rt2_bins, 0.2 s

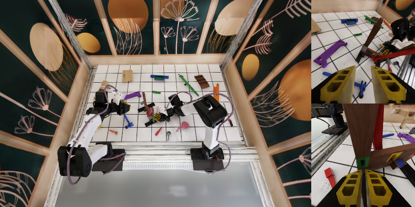R 231 9 44, -19 88 -43, 98 21 0, 5. L 271 185 166, 49 -65 -58, -63 -73 28, 29. Camera -182 3 951, 51 1 -86, -1 -100 -1

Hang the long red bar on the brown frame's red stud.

0 128 128 128 128 128 128 242 130 138 130 136 174 157 162
